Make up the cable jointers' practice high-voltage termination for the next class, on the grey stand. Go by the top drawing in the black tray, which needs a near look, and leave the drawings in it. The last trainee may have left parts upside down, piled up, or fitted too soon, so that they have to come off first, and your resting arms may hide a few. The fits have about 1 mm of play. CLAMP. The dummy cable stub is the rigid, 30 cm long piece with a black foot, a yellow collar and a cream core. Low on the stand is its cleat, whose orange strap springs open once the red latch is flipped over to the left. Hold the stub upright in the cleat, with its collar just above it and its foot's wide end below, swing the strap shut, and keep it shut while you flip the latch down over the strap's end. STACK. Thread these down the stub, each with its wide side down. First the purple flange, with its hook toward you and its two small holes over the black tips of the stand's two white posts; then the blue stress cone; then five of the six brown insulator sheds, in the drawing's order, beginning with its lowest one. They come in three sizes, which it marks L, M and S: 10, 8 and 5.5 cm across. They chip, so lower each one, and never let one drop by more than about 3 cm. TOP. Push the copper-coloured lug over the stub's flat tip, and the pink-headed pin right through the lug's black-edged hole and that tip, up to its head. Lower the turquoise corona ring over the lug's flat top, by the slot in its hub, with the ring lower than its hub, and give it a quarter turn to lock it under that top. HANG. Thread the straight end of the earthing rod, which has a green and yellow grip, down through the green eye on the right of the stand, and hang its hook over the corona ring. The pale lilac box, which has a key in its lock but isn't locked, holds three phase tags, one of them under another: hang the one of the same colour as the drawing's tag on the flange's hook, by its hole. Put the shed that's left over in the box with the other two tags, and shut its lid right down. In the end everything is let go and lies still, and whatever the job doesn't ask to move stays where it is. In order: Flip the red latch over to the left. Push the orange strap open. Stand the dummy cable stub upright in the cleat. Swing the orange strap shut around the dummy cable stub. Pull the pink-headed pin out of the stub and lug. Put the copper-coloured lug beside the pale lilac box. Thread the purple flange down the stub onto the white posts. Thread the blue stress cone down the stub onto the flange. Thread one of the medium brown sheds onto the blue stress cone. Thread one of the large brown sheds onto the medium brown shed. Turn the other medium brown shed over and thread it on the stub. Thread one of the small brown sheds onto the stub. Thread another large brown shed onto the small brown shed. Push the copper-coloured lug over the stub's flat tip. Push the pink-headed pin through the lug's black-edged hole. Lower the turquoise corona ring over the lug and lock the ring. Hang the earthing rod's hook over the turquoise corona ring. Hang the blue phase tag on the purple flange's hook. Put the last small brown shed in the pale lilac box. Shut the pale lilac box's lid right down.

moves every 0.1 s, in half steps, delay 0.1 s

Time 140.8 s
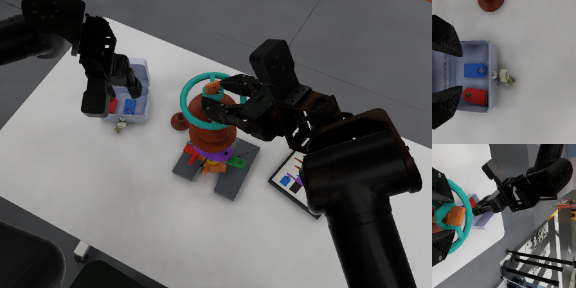C563 R499661363439551561570499571038e552642244 L443725401501598518400500507044e378636346

R501502497500536500490
R501502497500536500490e472554504
R499502498500536500490e462560513
R499502498501538502490
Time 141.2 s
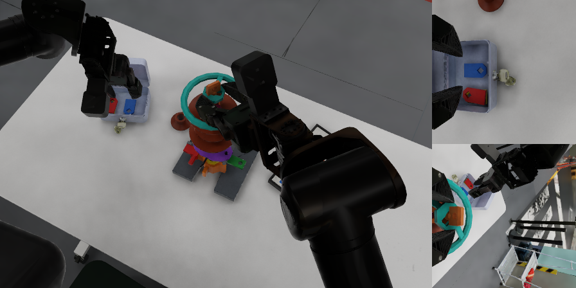C563 R500661363459551575587498549038e548650243 L443725401501598518400500507044e378636346

R499500498501538502490
R497502499499536503490
R498502501499536503490e460532520
R498502501501536502490e474520511
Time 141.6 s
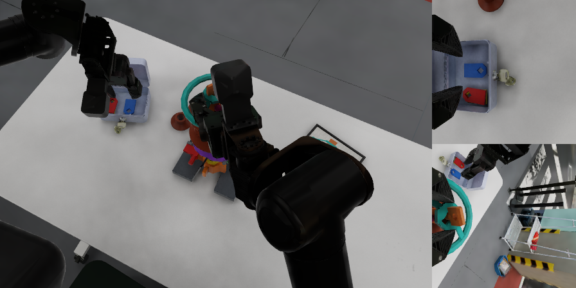C563 R501661363482551584598498522038e537661249 L443725401501598518400500507044e378636346

R497508499500534500490
R496510499501536502490
R496510499499536503490e470518512
R497508499498536501490e477510514
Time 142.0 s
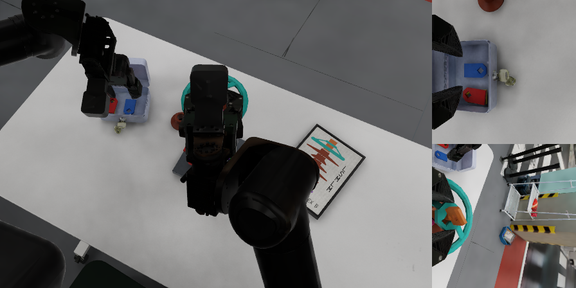C563 R501661363506550586600499494038e529666252 L443725401501598518400500507044e378636346

R497508499497536499490
R495506498498536501490
R495506498498520501490e487502511
R493510498e508494499
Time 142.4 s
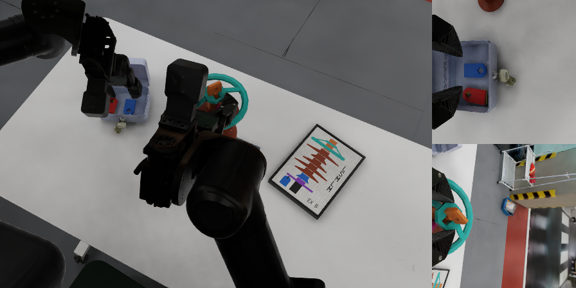C563 R502661362527551582595499469038e523668256 L443725401501598518400500507044e378636346

R500508500
R497508499
R500500500500500500490
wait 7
R500500500500500500514
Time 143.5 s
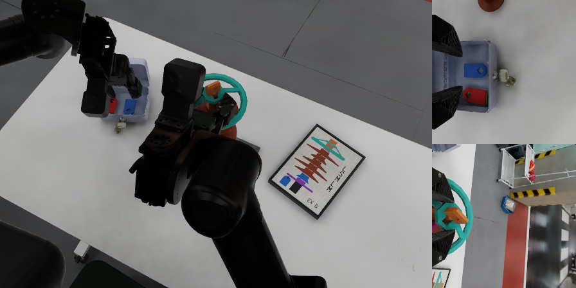C563 R502661362528551581595499468038e524668257 L443725401501598518400500507044e378636346

R500500500500500500514
R500500500500500500512
R500500500500500500505
hold
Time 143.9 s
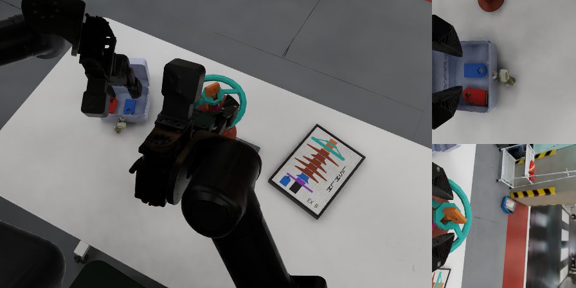C563 R502661362528551581595499468050e524668256 L443725401501598518400500507044e378636346

hold
hold
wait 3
R493478481500500500514
R487454464500500500514
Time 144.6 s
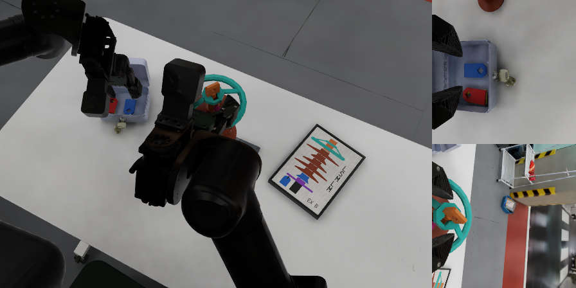C563 R501661362527551581595500468052e527664256 L443725401501598518400500507044e378636346

R497444456501500491522e636304495
R499448460501500491515e577340496
R495470479500498494510
R499486496
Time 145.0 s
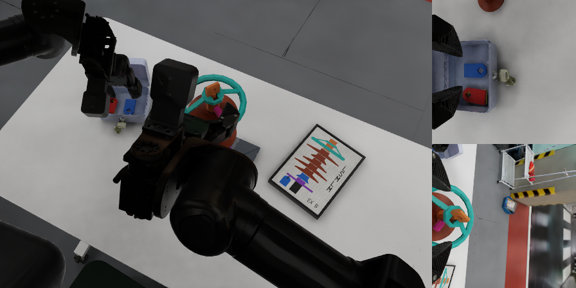C563 R499652355528551581594500467072e549635255 L443725401501598518400500507044e378636346

hold
hold
hold
R531526468493512511500
R562554436485524524500
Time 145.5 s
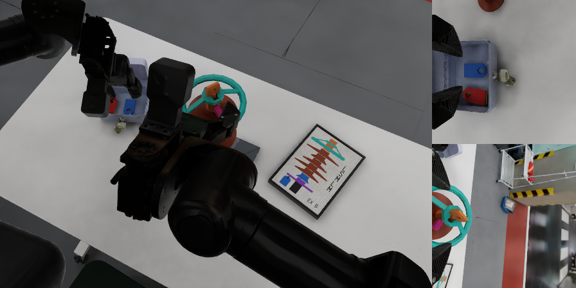C563 R500652353529552580594500466074e551632253 L443725401501598518400500507044e378636346

R577566424482528527494
R575568423482528527494
R575566423482528527492
R575564423484528527494
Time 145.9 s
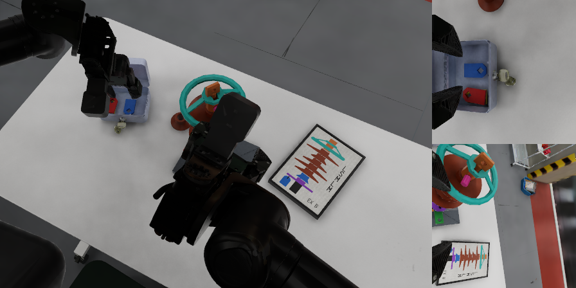C563 R515665338532568566584512447070e557632237 L443725401501598518400500507044e378636346

R575562425484528527493e518478407
R575564423482528527495e513470409
R579564424481530526493
R577566424482530527495
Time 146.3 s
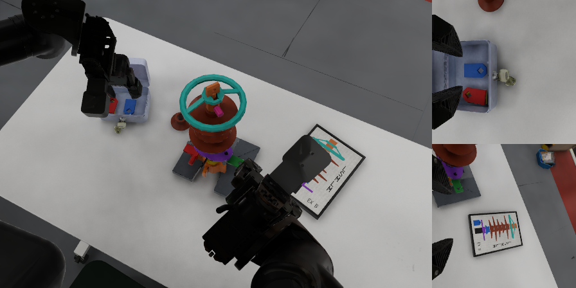C563 R530679322528582550568520430063e560628218 L443725401501598518400500507044e378636346

R580562425484530527493
R582562425483530525495
R581564423481530526493
R581564423482530527495
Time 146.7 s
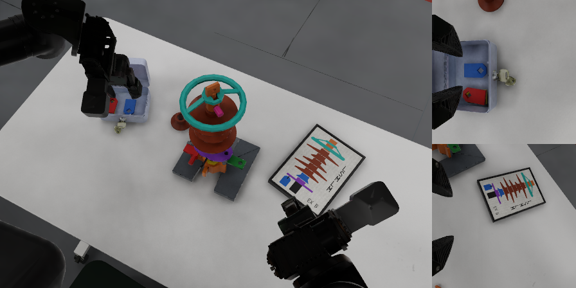C563 R545692307518592534547522415056e559623203 L443725401501598518400500507044e378636346

R581564423482530527494
R580566421481530526495
R581566423481530526493
R580568421480530526495
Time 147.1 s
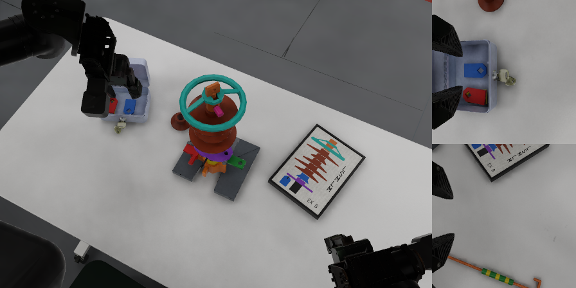C563 R561705291504598519524518405050e558620196 L443725401501598518400500507044e378636346

R582568420480530526494
R579568422482530527495
R577568422482530527493
R579568422480530526495
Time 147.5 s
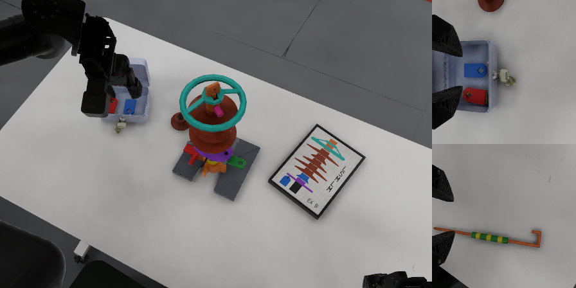C563 R577718275486599507501508400043e558623198 L443725401501598518400500507044e378636346

R547542454488518515500
R515516488498508505500
R499500504
R498502505
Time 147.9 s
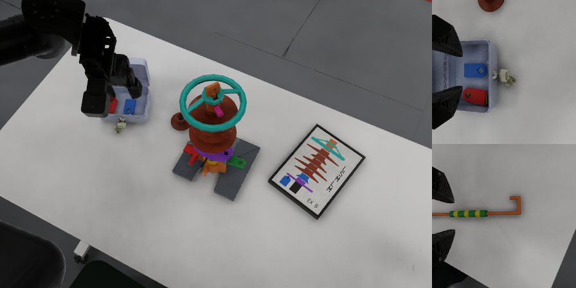C563 R585725267478597502490500401040e558629202 L443725401501598518400500507044e378636346

hold
hold
hold
hold
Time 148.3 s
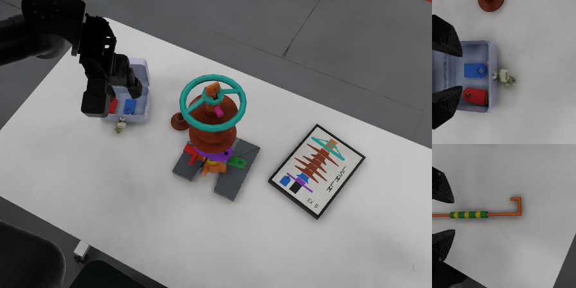C563 R584725267477597502490500401040e558630203 L443725401501598518400500507044e378636346

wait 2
R492522501500500500495
R484546503500500500495
R480558503500500500493
R479556501500502500495
R482546498
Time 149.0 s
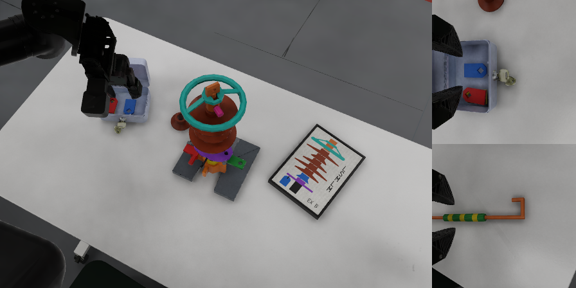C563 R582734269478597503490501401034e558633204 L443725401501598518400500507044e378636346

R484540497
R493522498e494522502
R499508496e495516498
hold
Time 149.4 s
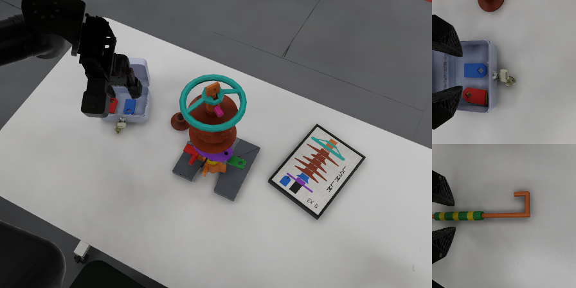C563 R579740269478597503490500401032e557636205 L443725401501598518400500507044e378636346

hold
hold
hold
R500504500
R500508500
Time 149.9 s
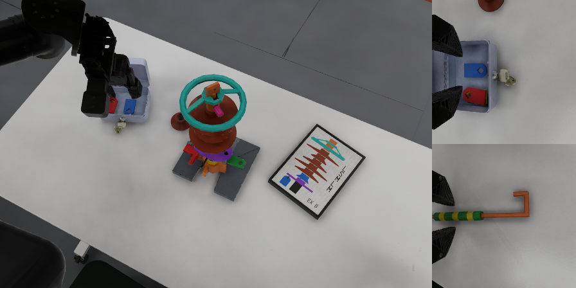C563 R580740269478597503489501401032e557636204 L443725401501598518400500507044e378636346

R500508500
R500508500
R500500500
hold
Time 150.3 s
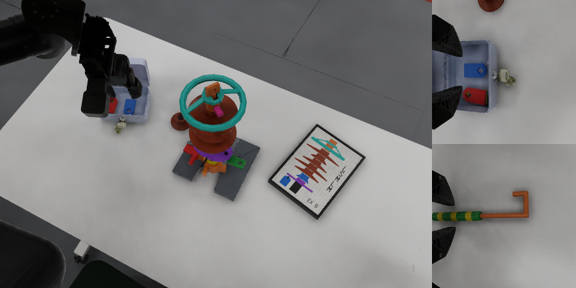C563 R580740269478597503490501401032e557637205 L443725401501598518400500507044e378636346

R500498500
hold
R501496497
R501494497
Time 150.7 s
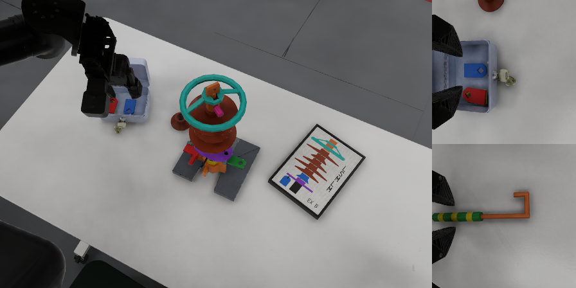C563 R579740269478597503490501401032e557637205 L443725401501598518400500507044e378636346

R501494497500500500468
R502496499500500500468
R502498499500500500478
R502498499500500500488
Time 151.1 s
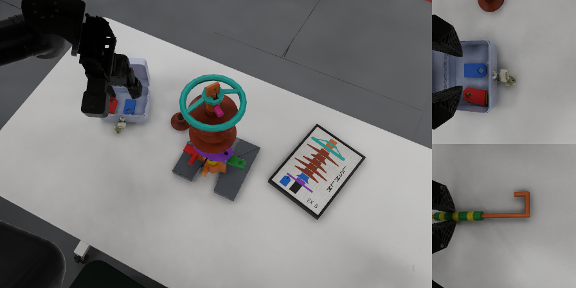C563 R579740269477597503490500401012e557637204 L443725401501598518400500507044e378636346

R503498501500500500488
R501498502500500500488
hold
hold
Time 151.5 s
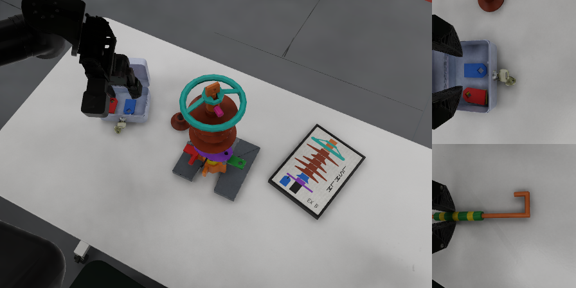C563 R580740268478597503490500401013e557636204 L443725401501598518400500507044e378636346

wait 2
R500464500
R500430500
R503410509504498494490
R495410517507494491490
R470420542516484480490
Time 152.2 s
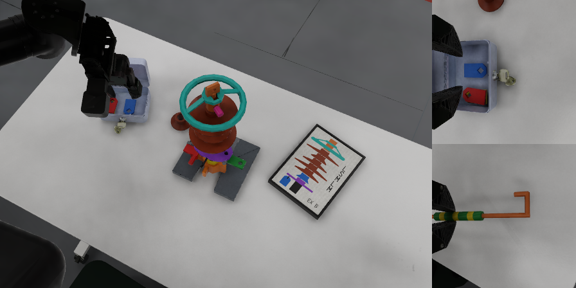C563 R579726269479598504491502400013e557629199 L443725401501598518400500507044e378636346

R453430565524474466490
R433442576527468463490
R432452579529468462490
R430458579529466462490
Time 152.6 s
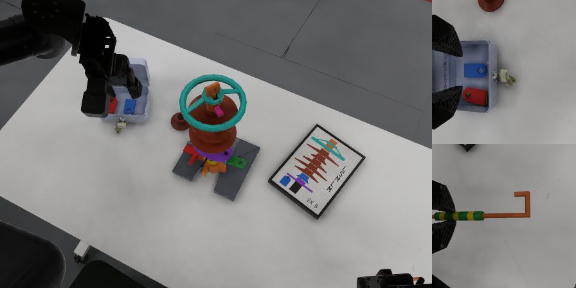C563 R570713283502598519510519402012e556619192 L443725401501598518400500507044e378636346

R430460578527466461490
R426464574527468463490
R421464578528466465490
R423466576527466463490
